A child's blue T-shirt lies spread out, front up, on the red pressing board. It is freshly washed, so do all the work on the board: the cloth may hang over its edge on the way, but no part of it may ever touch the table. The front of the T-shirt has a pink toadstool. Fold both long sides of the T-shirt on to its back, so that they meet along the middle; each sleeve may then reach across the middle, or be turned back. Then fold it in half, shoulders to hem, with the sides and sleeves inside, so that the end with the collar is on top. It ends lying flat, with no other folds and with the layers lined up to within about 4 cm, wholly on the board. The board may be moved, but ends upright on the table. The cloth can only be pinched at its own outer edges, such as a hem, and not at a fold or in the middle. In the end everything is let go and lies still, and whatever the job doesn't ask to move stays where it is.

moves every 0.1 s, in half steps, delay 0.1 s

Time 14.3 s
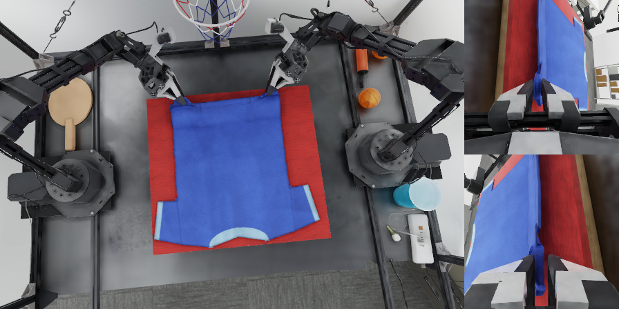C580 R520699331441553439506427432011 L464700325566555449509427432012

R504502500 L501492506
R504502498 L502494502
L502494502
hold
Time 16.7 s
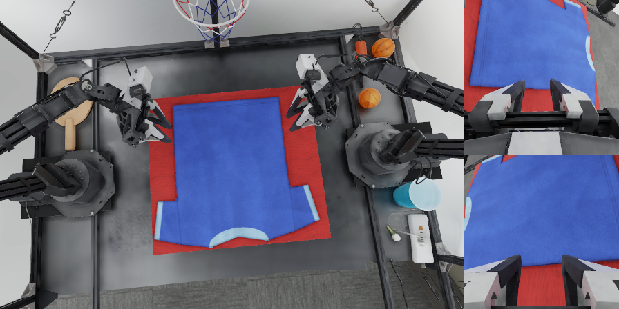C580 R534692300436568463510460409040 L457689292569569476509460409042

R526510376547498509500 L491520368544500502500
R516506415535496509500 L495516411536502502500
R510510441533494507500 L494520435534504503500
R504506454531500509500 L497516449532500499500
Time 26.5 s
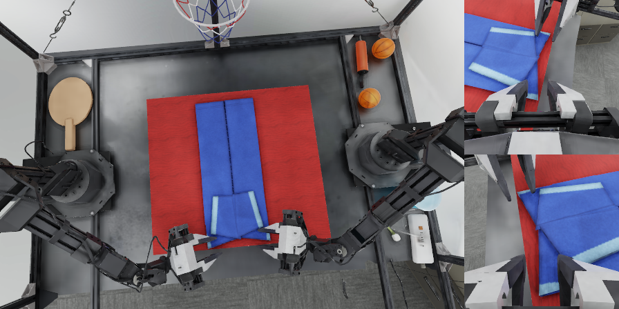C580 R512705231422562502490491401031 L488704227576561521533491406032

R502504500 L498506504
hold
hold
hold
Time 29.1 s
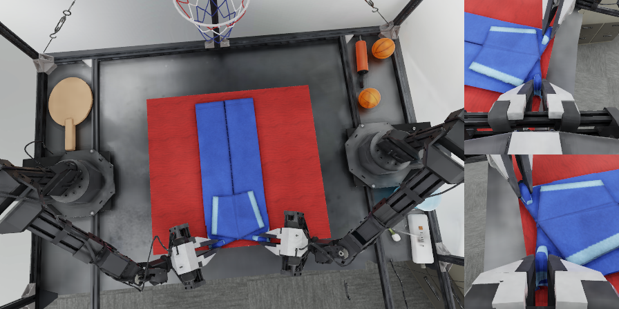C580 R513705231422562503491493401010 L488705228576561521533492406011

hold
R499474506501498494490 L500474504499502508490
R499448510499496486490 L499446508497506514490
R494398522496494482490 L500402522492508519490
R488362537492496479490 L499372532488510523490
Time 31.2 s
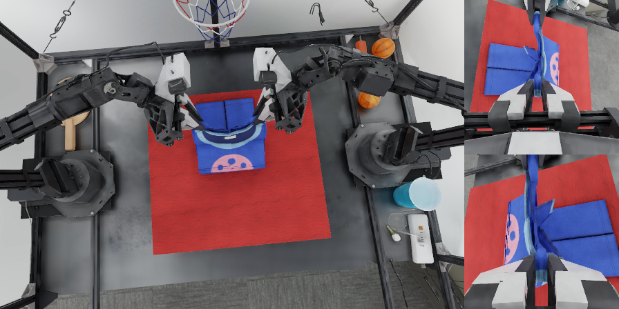C580 R508673305441574468506464407010 L480670303565573481514464408011

R485590589444502499490 L500602586444498493490
R486584579447500503490 L499594574447502489490
R488566559455496506490 L501580556455506488490
R487552551463496508490 L502566542461508488490
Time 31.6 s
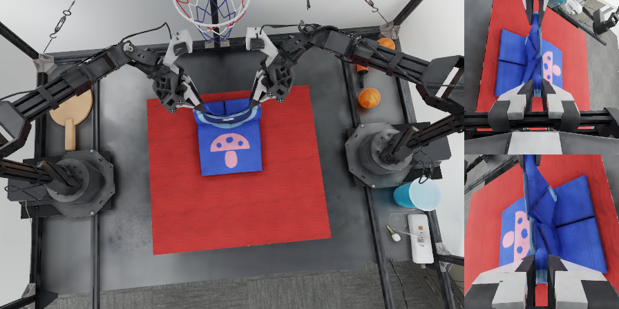C580 R507691320444562446505437422010 L478688317568562460511437423011

R486528539473496511490 L507544531473506487490
R487520529481498510490 L510526523481506488490
R488500517489498509490 L511510513491504491490
R489490511495500508490 L510500505495502493490
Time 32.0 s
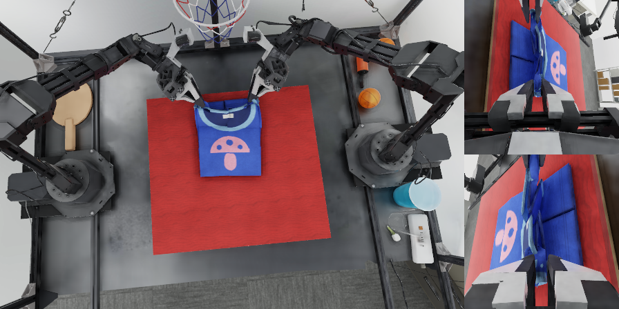C580 R507698324444553437508427432010 L478695322569553450506427432011

R491484507499502508490 L510494501
R491482507501502508490 L508492503
R491484507501502508490 L508492503
R491482507501502508490 L510492501
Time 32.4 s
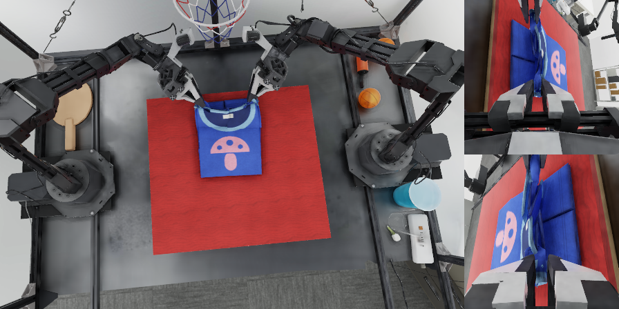C580 R507697324444553436509427432010 L478695322569552450506427432011

R493484507 L508494501
R495488506 L504496502
R498492504
R498494502
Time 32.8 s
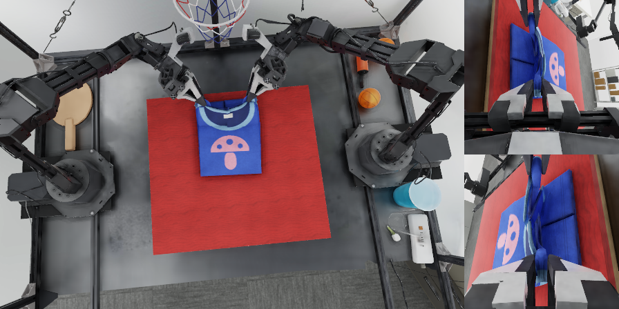C580 R506696325442552437510427432010 L479695322570551450505427432011

R498494502
R500494500
hold
hold
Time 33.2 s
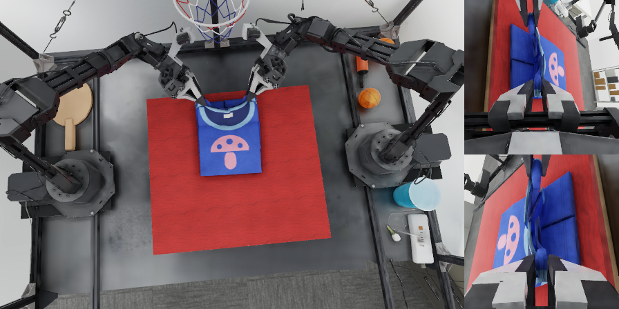C580 R506696325442552437510428432010 L479694322570551450504427432011

hold
hold
hold
hold
R500500500500500500522 L500500500500500500522
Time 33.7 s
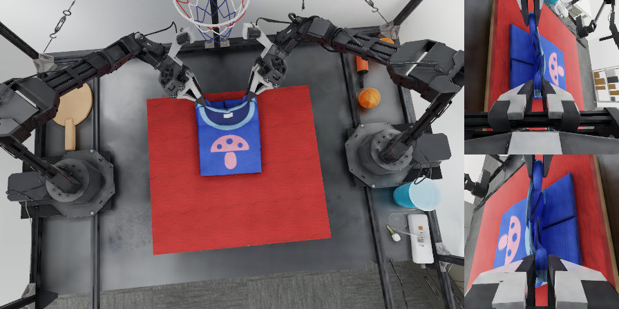C580 R506695325442552437510428432010 L479694322570551450504427432011

R500502500498500498522 L500500500502500500522
R500502500498500498516 L500500500500500500516
hold
hold
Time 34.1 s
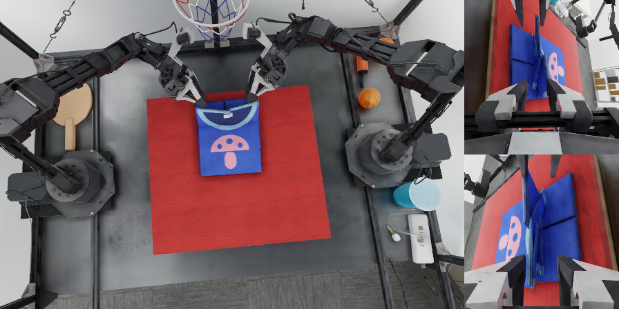C580 R506695325442551437510428432030 L479694322570551450504427432031

hold
hold
R513488513 L487484509
R524474524 L472472519
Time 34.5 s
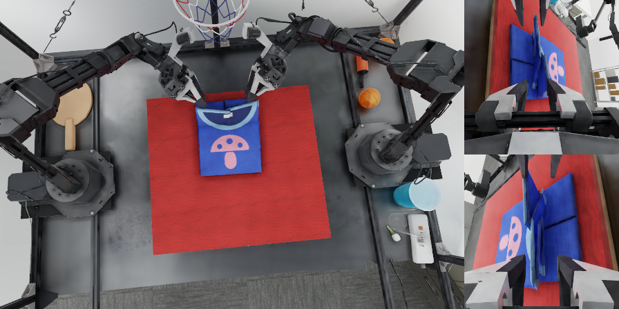C580 R506695325442551436510427432030 L479694322570551449504427432031

R551454531 L442452522
R573440533 L420436520
R582440520 L411434503
R586452502 L413446487
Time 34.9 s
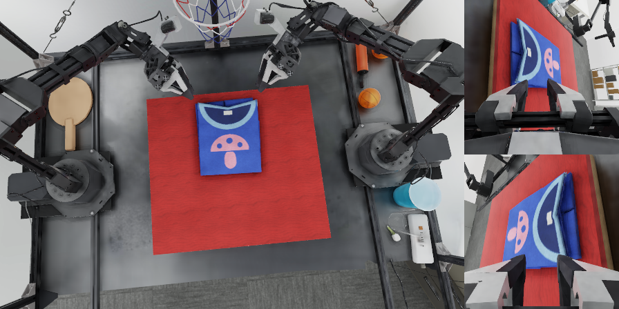C580 R517685331442551437510428432030 L467685326570550450504427432031

R577468490 L424462476
R566476486 L436472476
R548486487 L454482479
R535492489 L465486485
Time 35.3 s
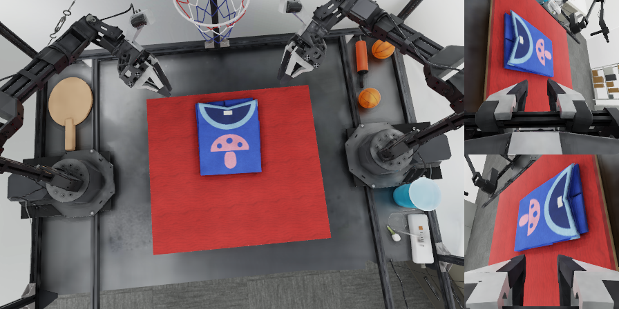C580 R527680331442552437509428432030 L457679324570550450504427432031

R521500492 L479494488
R511506493 L489500491
R505508494 L495504493
R503508494 L497504494
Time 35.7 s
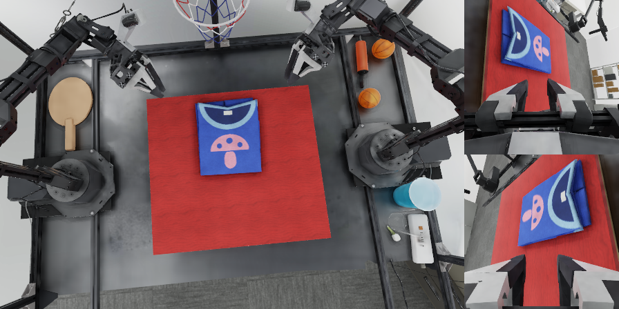C580 R530678330442552437509428432030 L454678323570550450504427432031

R503506494 L496504496
R503506494 L496502496
R503506494 L498502496
R500504496
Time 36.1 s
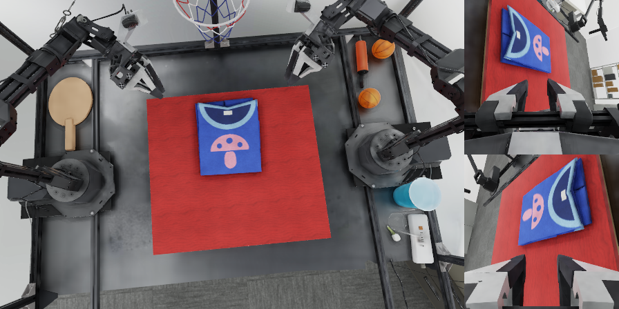C580 R531679330442551437509427432030 L454678322570550450504427432031

hold
hold
hold
hold
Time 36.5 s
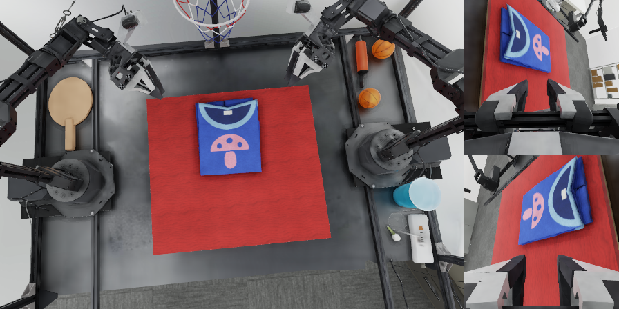C580 R531679329442551437509427432030 L453678322570550449504427432031

hold
hold
hold
hold
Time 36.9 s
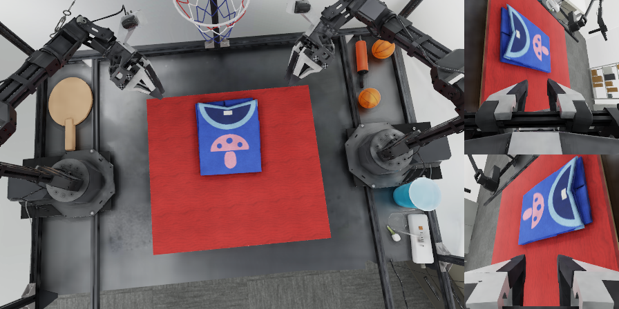C580 R531679329442551437509427432030 L453678322570550449504427432031

hold
hold
hold
hold
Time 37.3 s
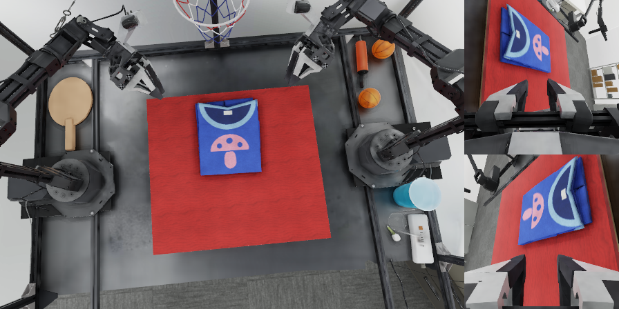C580 R531679329442551437509427432030 L453678322570550449504427432031

hold
